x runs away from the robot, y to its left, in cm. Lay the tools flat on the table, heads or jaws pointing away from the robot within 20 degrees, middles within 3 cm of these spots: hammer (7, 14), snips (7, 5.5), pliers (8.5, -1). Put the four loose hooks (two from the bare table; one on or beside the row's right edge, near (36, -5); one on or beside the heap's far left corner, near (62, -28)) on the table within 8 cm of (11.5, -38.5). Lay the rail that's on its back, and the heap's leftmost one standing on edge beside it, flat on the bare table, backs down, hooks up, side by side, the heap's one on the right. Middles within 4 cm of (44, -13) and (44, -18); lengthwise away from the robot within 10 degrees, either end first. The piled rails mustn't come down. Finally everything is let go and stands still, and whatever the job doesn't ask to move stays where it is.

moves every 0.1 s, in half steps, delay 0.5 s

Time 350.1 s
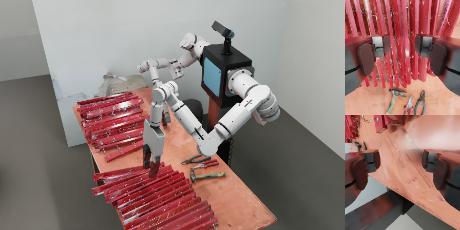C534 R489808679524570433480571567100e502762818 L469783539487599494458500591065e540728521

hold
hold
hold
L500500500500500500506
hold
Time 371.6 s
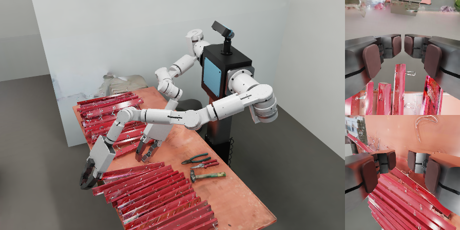C534 R452808586451579464567561543036e483727704 L383800528449582474456500590019e522713554

hold
hold
hold
hold
hold
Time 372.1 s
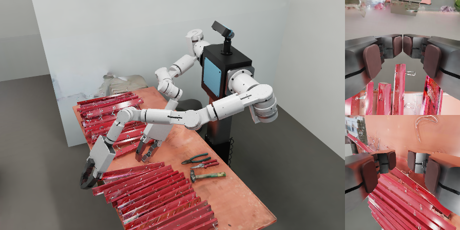C534 R452808586451579464567561543036e483727704 L383800528449582474456500590019e522713554

hold
hold
hold
hold
hold
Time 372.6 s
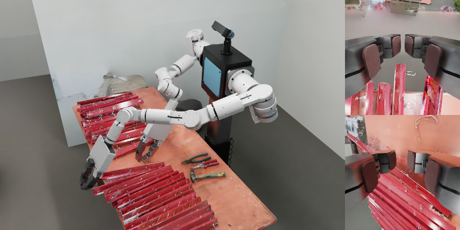C534 R452808586451579464567561543035e483727704 L383800528449582474456500590021e522713554

hold
hold
hold
hold
hold
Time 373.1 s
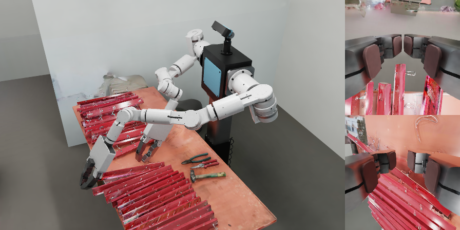C534 R452808586451579464567561543035e483727704 L383800528449582474456500590018e522713554

hold
hold
hold
hold
hold
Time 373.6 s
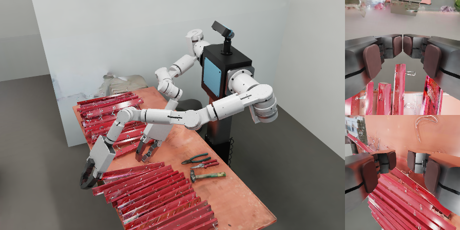C534 R452808586451579464567561543035e483727704 L383800528449582474456500590019e522713554

hold
hold
hold
hold
hold
